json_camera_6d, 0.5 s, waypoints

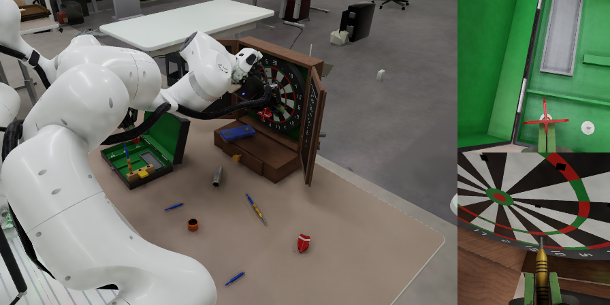R 148 -126 1077, 73 44 52, 68 -39 -62, 11. L -331 -66 1240, 42 89 20, -64 44 -63, 2. Camera 720, 0 -82 -58
{"right": {"position": [0.148, -0.126, 1.077], "rotation": [0.070, -0.809, 0.583, 0.680, -0.389, -0.622], "gripper": 0.011}, "left": {"position": [-0.331, -0.066, 1.240], "rotation": [0.648, -0.141, -0.749, -0.636, 0.441, -0.634], "gripper": 0.002}}

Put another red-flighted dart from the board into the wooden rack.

{"right": {"position": [0.148, -0.126, 1.077], "rotation": [0.071, -0.810, 0.582, 0.680, -0.388, -0.622], "gripper": 0.000}, "left": {"position": [-0.331, -0.054, 1.249], "rotation": [0.647, -0.143, -0.749, -0.636, 0.440, -0.633], "gripper": 0.000}}
